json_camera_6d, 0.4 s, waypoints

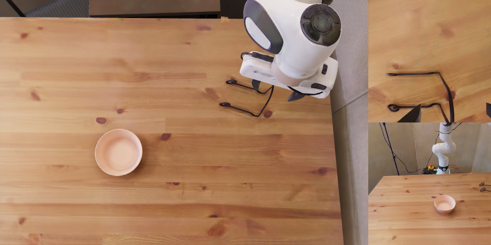R 232 -78 866, 2 23 97, 95 30 -9, 84. Camera 954, -1 -23 -97
{"arm": {"position": [0.232, -0.078, 0.866], "rotation": [0.309, -0.926, 0.216, 0.951, 0.297, -0.086], "gripper": 0.084}}

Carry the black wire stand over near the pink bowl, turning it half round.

{"arm": {"position": [0.228, -0.081, 0.870], "rotation": [0.328, -0.919, 0.221, 0.945, 0.317, -0.085], "gripper": 0.007}}
